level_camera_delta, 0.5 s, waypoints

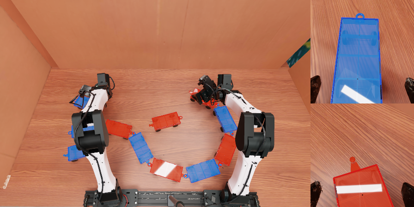R 239 813 521, -47 70 54, 75 0 66, 97. L -369 808 462, -65 73 22, 30 -2 95, 97. Camera 890, -2 88 48, 100 2 0

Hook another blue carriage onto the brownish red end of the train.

R500500500500500500501 L492545497497501500501
